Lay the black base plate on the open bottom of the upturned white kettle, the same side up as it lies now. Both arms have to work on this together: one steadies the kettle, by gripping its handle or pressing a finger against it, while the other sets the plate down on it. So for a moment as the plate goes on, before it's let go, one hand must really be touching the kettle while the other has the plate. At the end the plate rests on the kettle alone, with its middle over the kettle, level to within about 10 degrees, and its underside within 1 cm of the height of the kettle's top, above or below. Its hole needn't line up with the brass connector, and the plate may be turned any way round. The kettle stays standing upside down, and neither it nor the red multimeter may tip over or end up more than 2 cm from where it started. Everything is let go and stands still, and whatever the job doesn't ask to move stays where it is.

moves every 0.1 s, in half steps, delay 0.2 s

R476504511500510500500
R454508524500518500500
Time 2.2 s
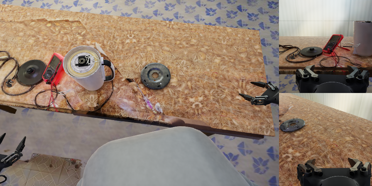C568 R623684329448558562576498565090e627658202 L374682274513525596599502486090e428700164

R430508527500520500500e484504470
R428508529500520500500e486496472
R425516520498518498500
R450512512498510500500
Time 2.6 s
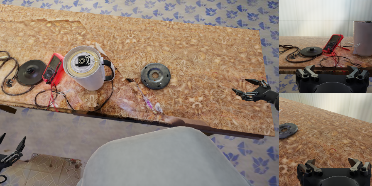C568 R615685336458558570584497554090e625660199 L374682274513525596599502486090e428700164

R448504515500510500500e510454485
R446508527498518500500e522416489
R421518520494514497500
R446514509494506497500
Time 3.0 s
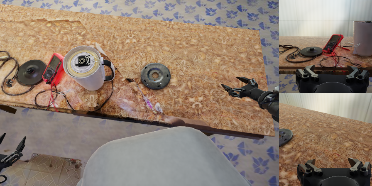C568 R604686341468558575591497541090e625656196 L374682274513525596599502486090e428700164

R444512511494504499500e521454521
R444512525496512497500e528452536
R422512528496512497500
R442510515496504499500
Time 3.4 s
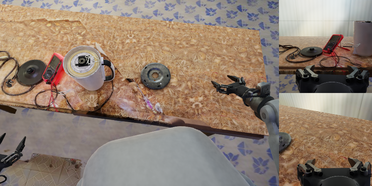C568 R596688345475560576594497533090e629647198 L374682274513525596599502486090e428700164

R441506517496502499500e525468552
R442506527496510497500e531458573
R418512528494508497500
R441506517
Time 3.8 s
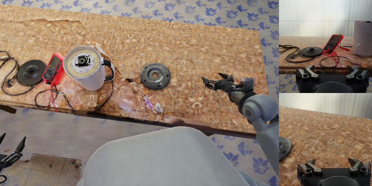C568 R586690350482562576597497525090e633642207 L374682274513525596599502486090e428700164

R441506519496500499500e518470577
R440506528494508499500e519466603
R417510530492506497500
R439504518
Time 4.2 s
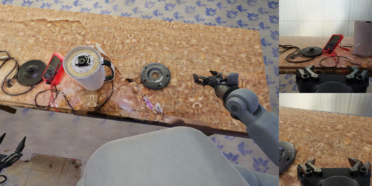C568 R575691355489565575598497517090e638637225 L374682274513525596599502486090e428700164

R439504518496498499500
R440508526492504499500
R421508534492504499500
R445500523
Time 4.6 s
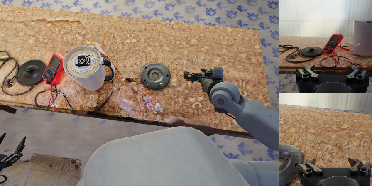C568 R564693360492569572599497514090e638634244 L374682274513525596599502486090e428700164

R445502521494498497500
R442506529492502499500
R422504538492502499500
R448500525
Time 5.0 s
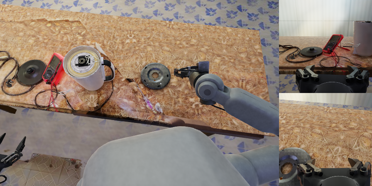C568 R553695365495572569599497511090e635632263 L374682274513525596599502486090e428700164

R446500525494498499500
R442504529490500499500
R425502537490498499500
R448498525
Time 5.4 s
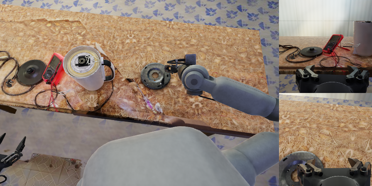C568 R545696369496576565599496510090e629630278 L374682274513525596599502486090e428700164

R450500526492498499500
R442506529486498498500
R429504537486496498500
R450500526492496499500
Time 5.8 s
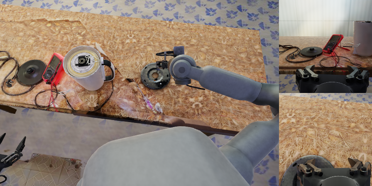C568 R534698374497581559599496511090e620628291 L374682274513525596599502486090e428700164

R459504521490494499500
R461508517486494498500
R461506521488496498500
R467504518490496499500e464476528
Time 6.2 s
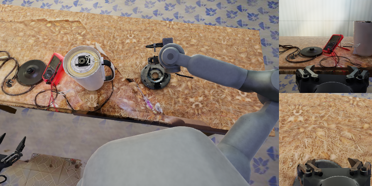C568 R524700378496586550599496515090e610626302 L374682274513525596599502486090e428700164

R474504513492496499500e471474520
R482500512494496499500
R487504508492496499500
R491508507490496499500
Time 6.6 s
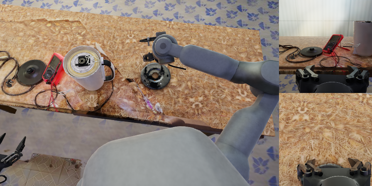C568 R519701381495589545598496518090e604623306 L374682274513525596599502486090e428700164

R491510505490496499500
R491510505490496499500
R491510505490496499500
R494508503492496499500e483484510
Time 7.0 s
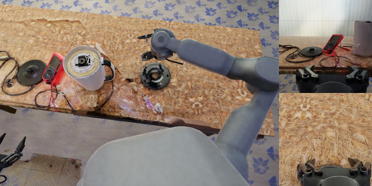C568 R518702382495592539598497521090e601622309 L374682274513525596599502486090e428700164

R496506501e489486505
hold
hold
hold
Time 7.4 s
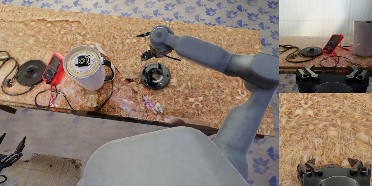C568 R517704382494594535597497523090e598620310 L374682274513525596599502486090e428700164

hold
R500506500
R500510500
R500510500
R502514498
R502516500
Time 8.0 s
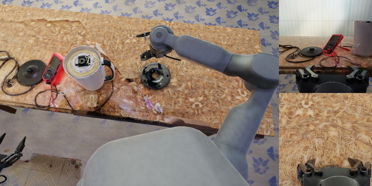C568 R516705382494594535597497524090e598621310 L374682274513525596599502486090e428700164

R502514498
R502514498e496492501
R500514500e496490501
R502510502
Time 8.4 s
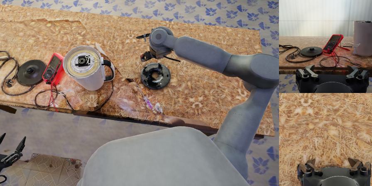C568 R516707382494594534597498524090e598621310 L374682274513525596599502486090e428700164

R500508502
R502512502
R502512500
R502514498
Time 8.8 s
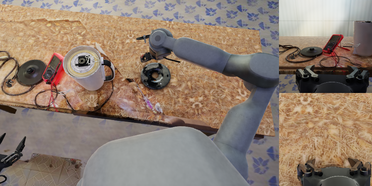C568 R516708382494594535597497524090e597620311 L374682274513525596599502486090e428700164

R502514500
R502514500e496492501
R502518498e494492503
R500500500500500500500
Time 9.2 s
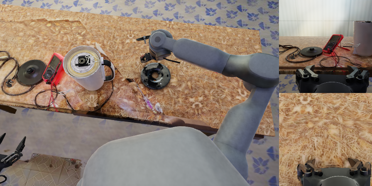C568 R516709383494593535597498524091e597620311 L374682274513525596599502486090e428700164

R500500500
hold
hold
R505500476
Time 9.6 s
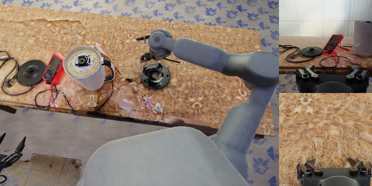C568 R516709383494593535597498524091e597619310 L374682274513525596599502486090e428700164

R510496455
R524496439
R538496438
R545500435
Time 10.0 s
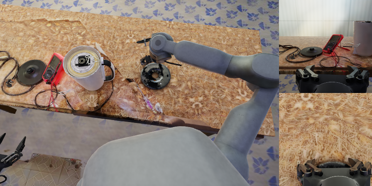C568 R517709376494593535597497524091e601619308 L374682274513525596599502486090e428700164

R529500461
R529500461
R539500449500502500500
R545500437
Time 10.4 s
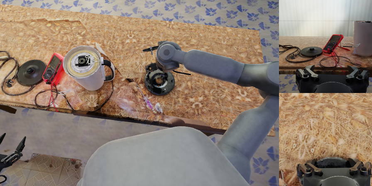C568 R523709367494593535597498524091e609619302 L374682274513525596599502486090e428700164

R529498461
R529498461502502500500
R539498451e538500455
R545500435500504500500e546502443
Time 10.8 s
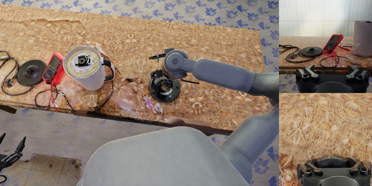C568 R530709358494594535597498523091e616620295 L374682274513525596599502486090e428700164

R529500461
R527500461
R535498448
R543500435500502500500
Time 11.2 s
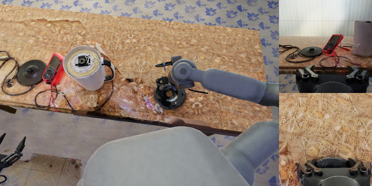C568 R537709348495593535598497521091e624622286 L374682274513525596599502486090e428700164

R528500459
R528500459500504500500
R535500448
R538500440500504502500
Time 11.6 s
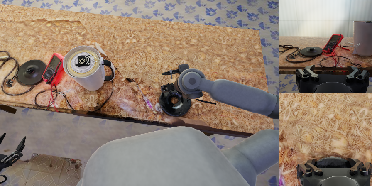C568 R543709339495593535598497520091e629625277 L374682274513525596599502486090e428700164

R527500461
R522500469
R522498469
R520498468502504500500
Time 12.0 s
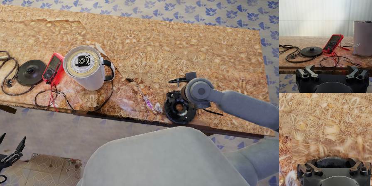C568 R549709330496594535598498519091e634630265 L374682274513525596599502486090e428700164

R517498476
R513500479
R510500483
R508500487
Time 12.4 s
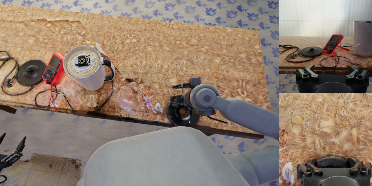C568 R552709324496593536598498517091e637633258 L374682274513525596599502486090e428700164

R508500489
R508498489
R509498489500502500500
R507498491
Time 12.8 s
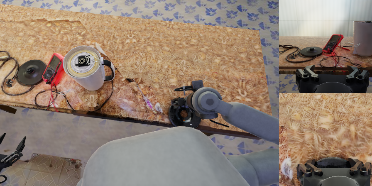C568 R554709322496593536599498517091e637635254 L374682274513525596599502486090e428700164

R503498494
hold
hold
hold
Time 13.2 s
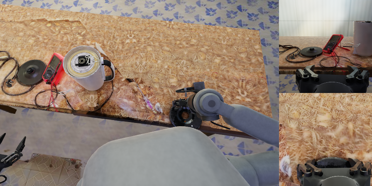C568 R555709321496593536599498516091e638636252 L374682274513525596599502486090e428700164

R499480504502496500500
R499460508504490501500
R499464510508478503460
R499482508510484503460
R504498497508484501465
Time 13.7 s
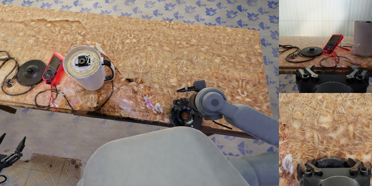C568 R554704322492592538597498525082e638636249 L374682274513525596599502486090e428700164

R505502493500484502484e498370466
R508502489500470500495e482296455
R509500491504458499500e473288442
R511498489511446493500e464290435
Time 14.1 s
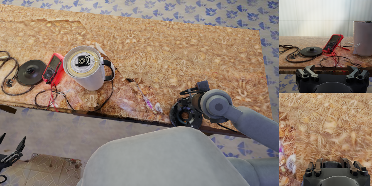C568 R553702322487590541595500530047e638627242 L374682274513525596599502486090e428700164

R512498485513436490500e456304438
R515502476512432485500e451330443
R520506470512440483500e452366451
R525506477514452486500e455400458
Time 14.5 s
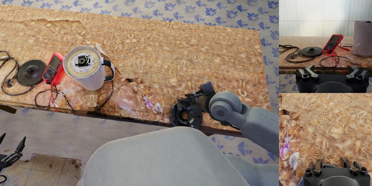C568 R551700323473585545583497555047e635607232 L374682274513525596599502486090e428700164

R522504485513464492500
R516502488513468494500
R515500492515468494500
R513498494517468494500e477464477
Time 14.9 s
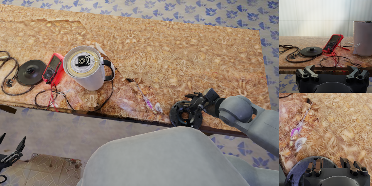C568 R553700319464582544561484578047e628591225 L374682274513525596599502486090e428700164

R515498494519470494500e479470479
R515500490519470494500
R513500490519470494500
R513498492519472494500
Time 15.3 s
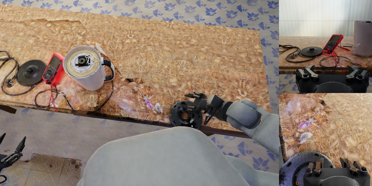C568 R553698318455577546539471587047e625586220 L374682274513525596599502486090e428700164

R511498489521472495500
R513498490523472495500
R513498490523474495500
R513498490525474495500
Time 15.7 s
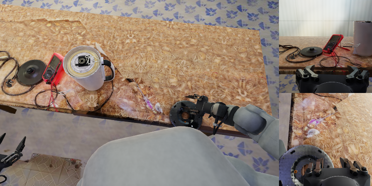C568 R554698315447571547518456588047e623584217 L374682274513525596599502486090e428700164

R512496487525474495500
R514498484525476495500
R514496484527476495500e503524464
R517496480529476498500e504532456
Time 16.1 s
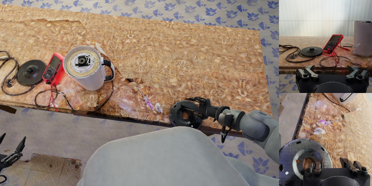C568 R555697312440564548499439580047e622585213 L374682274513525596599502486090e428700164

R516494482530478500500
R520496474532482500500
R520496468532482500500
R525498461534484502500
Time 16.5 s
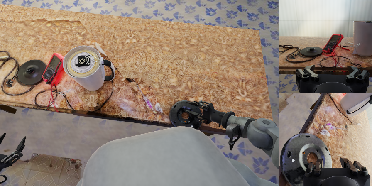C568 R557696308433555549486426565047e622590206 L374682274513525596599502486090e428700164

R530498458536488505500
R533500448535494507500
R538502442535496507500e475550432
R529502465522500505500e490510481
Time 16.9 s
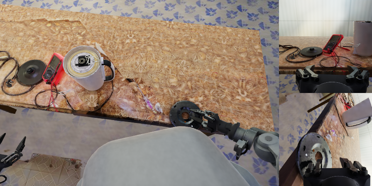C568 R561695298425541552481412542047e621600193 L374682274513525596599502486090e428700164

R530514459517502506500
R528516443525502507500
R532518454519506507500e496520485
R529522465519510509500e515512512
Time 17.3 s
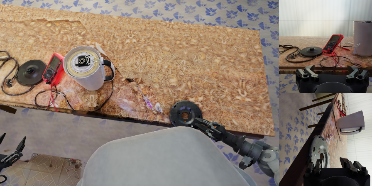C568 R566696289422527557484404524047e618607185 L374682274513525596599502486090e428700164

R520532458519506509500
R517536460517506510500
R511520481509504505500e517524512
R503522494507502505500e521520523
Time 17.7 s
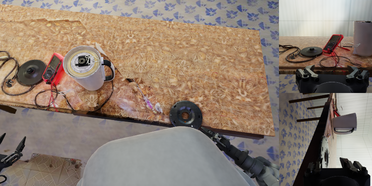C568 R571700280424511565492401507047e619614183 L374682274513525596599502486090e428700164

R496524497505500505500
R496528497505500505500
R498520500505500505500
R498518500506500503500
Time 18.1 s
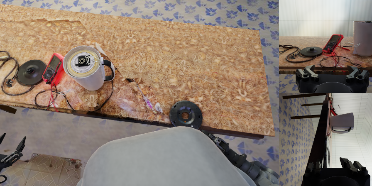C568 R572704280425506566494400503047e621619185 L374682274513525596599502486090e428700164

R498516500
R498516500504500503500
R498516500503500504500
R498516500504500503500
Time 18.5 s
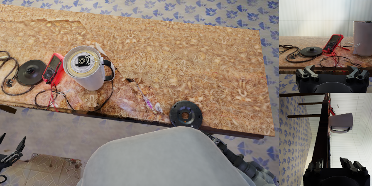C568 R571706280426502567497400499047e622625185 L374682274513525596599502486090e428700164

R498510500
R498504498e495510493
Re495506493
hold
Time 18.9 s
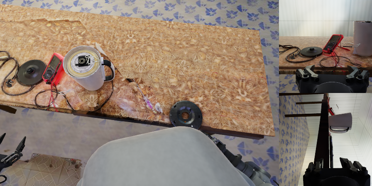C568 R571708280426499567498400497047e622629185 L374682274513525596599502486090e428700164

hold
hold
L503498508e496500501
L514492534504506501500e483502510
L533484569508514501500e463502519
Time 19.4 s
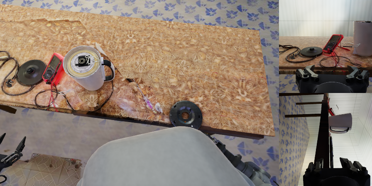C568 R571708280426499567498400497047e622629184 L373682274513525596599502486090e428700164

L550476599510520499500e446502529
L569472618510524499500e433498538
L586472626510528499500e424494544
L604474627508530499500e419488548
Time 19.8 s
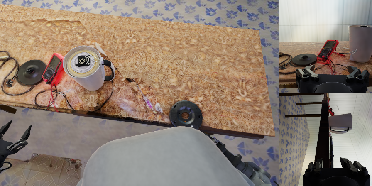C568 R571709280426500567498400497047e622629184 L380678289522520596597504477090e420700168

L613480620504528501500e417480550
L621490607502528500500e417474550
L623500591498526502500e421468548
L615512574494522501500e427464547
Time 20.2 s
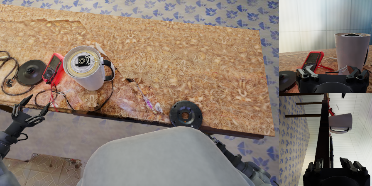C568 R571709279426500567498400497047e622629184 L400673314539515591591505459090e404697178

L604520556492520503500e434462540
L590530540492516503500e443462535
L569530527492510503500e456466527
L548528516492508503500e469474518
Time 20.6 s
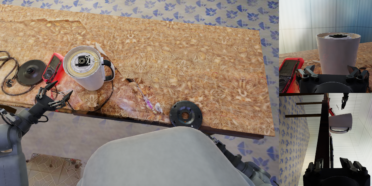C568 R571709279426500567498400497047e622629184 L421676328552519583585504447090e390690186

L529516508496506503500e480484514
L512508504e491492505
hold
hold
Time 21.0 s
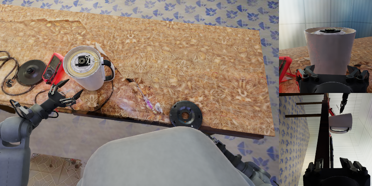C568 R571709279426500567498400497047e622629184 L430680331555524580582503442090e384685190

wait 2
R493500507 L504498513
R486500514 L509498521
R482496518 L511500522
R486494512 L508500515e475472509
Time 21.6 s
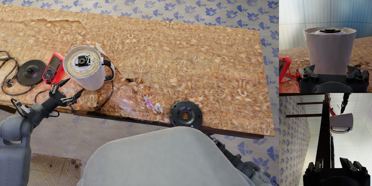C568 R570709280426500567497400498047e622629184 L430680333555524580582503443090e383685191

R487494510500500502487 L505500511e469462502
R489496511500500502487 L501504508
R487496508502498502490 L503504506
R489496509 L503502506
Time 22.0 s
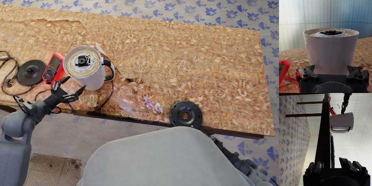C568 R568709282426500567497400498041e622630184 L432679336555524580582503442090e379681194

R489498509 L503500506e480472499
R489498509 L501502506e476466499
R489496507 L502504502
R492496503500500502465
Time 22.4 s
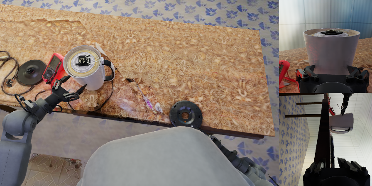C568 R567709284425500566498400497035e622631185 L432679337555523580582503443090e377679195

R494496501500500502465
R496498501500500502476
R498500500500500500488
R498500500500500500488
